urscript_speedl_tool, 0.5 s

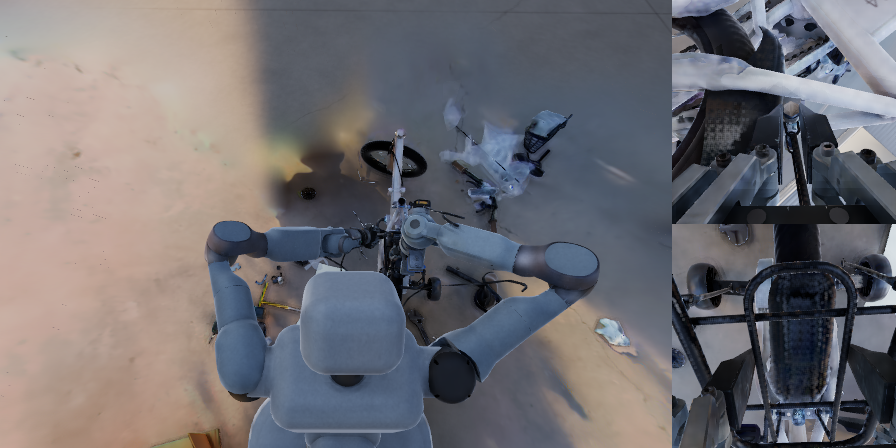R 238 1154 544, 2 99 17, -100 1 6, 60. L 199 1235 699, 66 60 45, 5 -64 77, 11. Camera 1565, 1 86 51, 100 -1 0

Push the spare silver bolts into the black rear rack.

speedl(in_tool([0.000, 0.000, 0.000, 0.00, 0.00, 0.00]), a=5) # right
rq_move(206) # right
speedl(in_tool([-0.009, -0.003, 0.008, 0.00, 0.00, 0.00]), a=5) # left
rq_move(255) # left
